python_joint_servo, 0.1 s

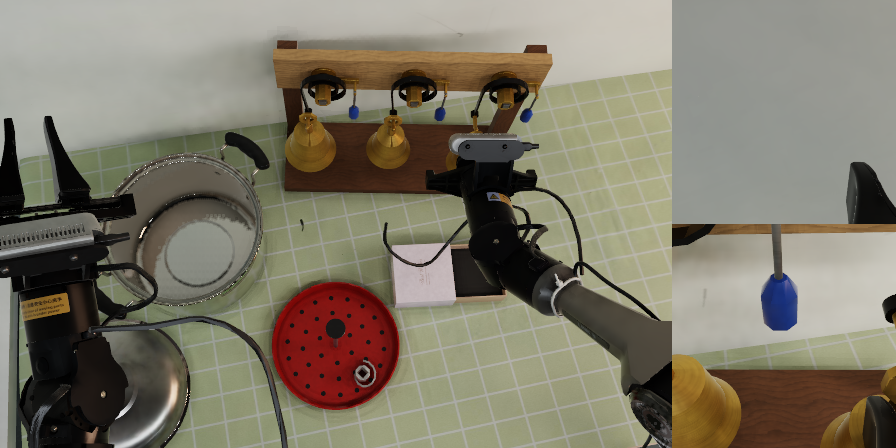R joints 28 105 -61 81 -31 -60, 472 -180 149, 85 -13 -51, -15 -99 -1, 11. L joints -7 65 -62 -27 -19 54, 386 285 498, 96 5 28, 16 -91 -38, 22. Camera 95 74 987, 33 -5 -94, -15 -99 0
right.servo_j([0.491, 1.829, -1.061, 1.417, -0.544, -1.047])
right.gripper.move(0.011)
left.servo_j([-0.130, 1.134, -1.079, -0.471, -0.333, 0.942])
left.gripper.move(0.022)

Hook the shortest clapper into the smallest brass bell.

right.servo_j([0.484, 1.842, -1.080, 1.420, -0.541, -1.039])
right.gripper.move(0.000)
